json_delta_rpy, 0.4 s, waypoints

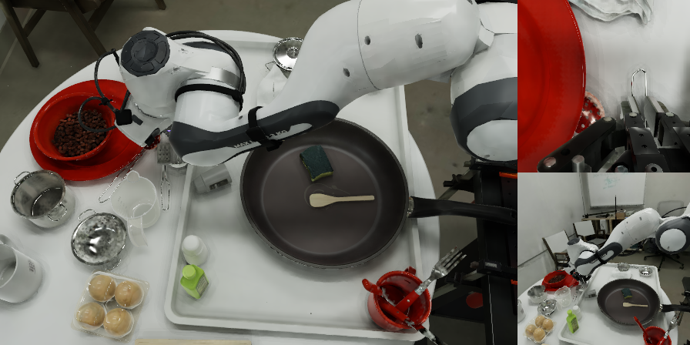R 799 -158 15, 11 -23 -97, -97 -25 -5, 14. Camera 557 303 785, 6 -45 -89, -99 -13 -1

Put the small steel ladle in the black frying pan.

{"arm": {"position": {"x": -13.2, "y": 6.8, "z": 66.6}, "rotation": {"roll": 0.4, "pitch": 0.3, "yaw": -3.2}, "grip": 0.00}}
